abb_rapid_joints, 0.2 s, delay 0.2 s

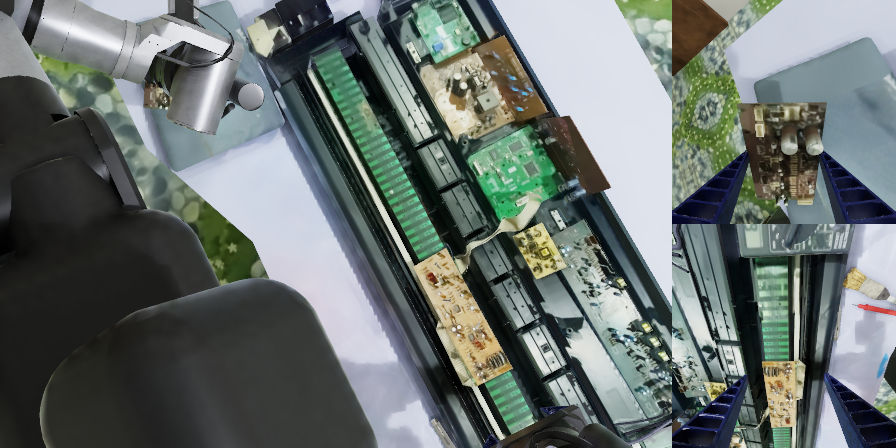R joints -25 -46 25 -106 -52 87 37, 333 -220 162, 7 9 -99, -100 0 -7, 77. L joints 7 67 -32 -112 23 87 -15, 123 511 113, -11 58 -81, 85 -37 -37, 69. Camera 151 -15 1227, 8 15 -99, 89 -45 0
T_ROB_R: MoveAbsJ [-25.2,-46.4,25.3,-106.1,-52.2,86.5,36.7], vmax, fine, tool0;
T_ROB_R: g_MoveTo 77.4;
T_ROB_L: MoveAbsJ [7.0,66.6,-32.2,-112.1,23.2,87.1,-15.1], vmax, fine, tool0;
T_ROB_L: g_MoveTo 69.1;

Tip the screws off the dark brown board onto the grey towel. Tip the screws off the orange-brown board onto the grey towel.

T_ROB_R: MoveAbsJ [-24.8,-45.9,24.8,-106.1,-51.9,86.9,36.4], vmax, fine, tool0;
T_ROB_R: g_MoveTo 78.5;
T_ROB_L: MoveAbsJ [7.3,66.6,-32.5,-112.5,22.8,87.1,-15.5], vmax, fine, tool0;
T_ROB_L: g_MoveTo 28.7;
